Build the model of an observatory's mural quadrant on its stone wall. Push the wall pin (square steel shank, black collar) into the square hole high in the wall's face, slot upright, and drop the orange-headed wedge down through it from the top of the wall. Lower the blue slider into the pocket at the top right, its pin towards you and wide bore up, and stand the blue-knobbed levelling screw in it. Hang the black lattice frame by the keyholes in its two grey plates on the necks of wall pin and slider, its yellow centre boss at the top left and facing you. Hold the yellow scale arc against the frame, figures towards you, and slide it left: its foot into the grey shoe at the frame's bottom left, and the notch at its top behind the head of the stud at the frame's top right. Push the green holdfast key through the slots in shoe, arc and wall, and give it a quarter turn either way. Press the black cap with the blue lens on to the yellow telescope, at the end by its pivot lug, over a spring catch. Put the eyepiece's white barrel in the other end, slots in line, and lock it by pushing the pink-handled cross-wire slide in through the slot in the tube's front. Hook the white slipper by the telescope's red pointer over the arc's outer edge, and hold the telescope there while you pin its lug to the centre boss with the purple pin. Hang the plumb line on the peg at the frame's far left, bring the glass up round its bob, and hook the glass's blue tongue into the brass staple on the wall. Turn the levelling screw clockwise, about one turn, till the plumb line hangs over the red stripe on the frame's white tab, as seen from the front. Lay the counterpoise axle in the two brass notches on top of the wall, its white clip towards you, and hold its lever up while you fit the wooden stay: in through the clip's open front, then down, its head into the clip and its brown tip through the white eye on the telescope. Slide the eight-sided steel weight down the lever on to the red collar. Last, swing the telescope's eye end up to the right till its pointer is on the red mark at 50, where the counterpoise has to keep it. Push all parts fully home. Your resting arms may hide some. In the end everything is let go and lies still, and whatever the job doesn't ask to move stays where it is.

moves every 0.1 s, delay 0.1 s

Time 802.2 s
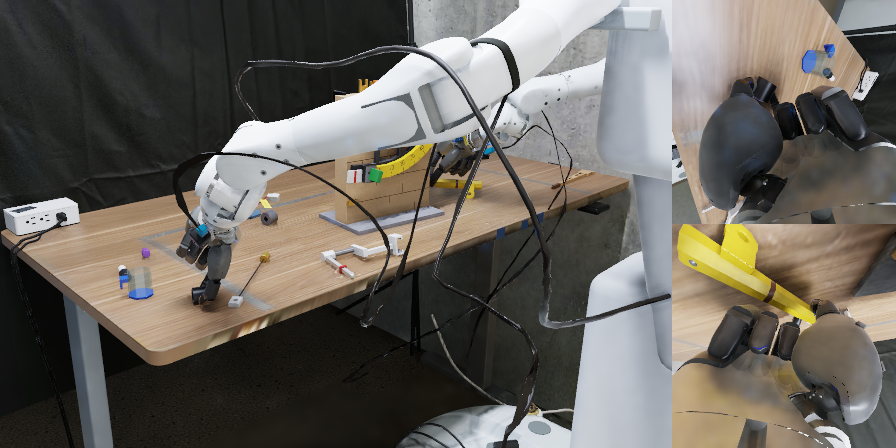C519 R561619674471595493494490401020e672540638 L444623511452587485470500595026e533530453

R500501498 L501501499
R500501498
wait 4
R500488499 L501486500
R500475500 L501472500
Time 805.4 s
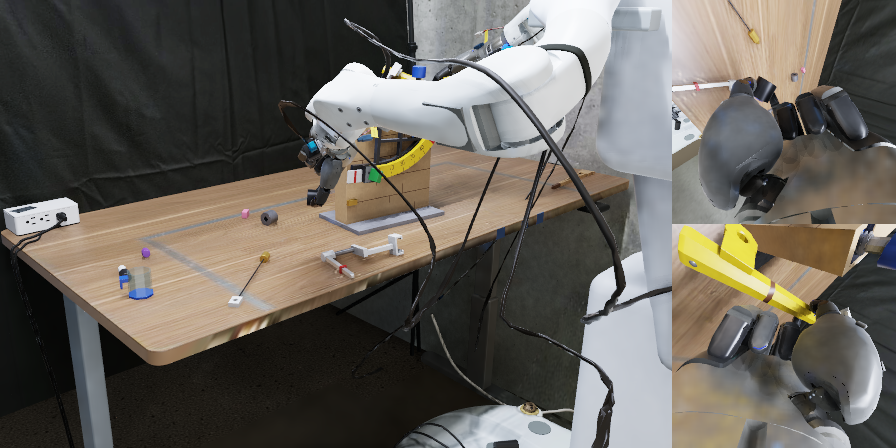C519 R559556663432561461497443418019e693516638 L492592554445581520505479598026e551532440

R505466499494500510490 L526487527504506502490
R505478502496500507490 L517491519503504501490e501508504
R501478502496500506490e505510494 L518492519503504501490e501509505
R498472502494500507490e499522495 L521489523504505501490
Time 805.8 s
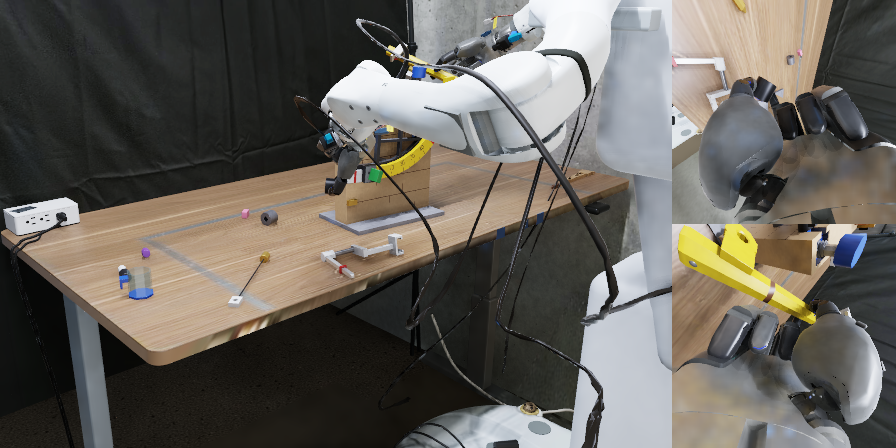C519 R560545662425549455504436423019e698516635 L502589563445579528513475596026e551534441

R495462503493500510490 L527486527505507501490
R496472505496500508490 L517491519503505501490
R498476504497498508490e496519496 L518491519503505501490
R498475503497496509490e496524495 L523489523504505502490
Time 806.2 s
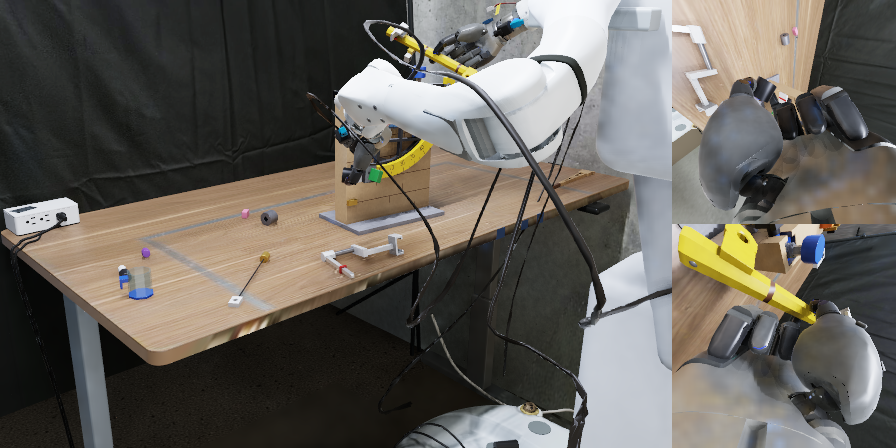C519 R558535662422537449514432428019e697522633 L510585570446577535520471594026e550536442

R498470505497496511490 L528488526505506502490
R499478506498498507490 L520492518504505501490
R500490504499500503490 L519492518503505500490
R500495502 L523490522504505501490
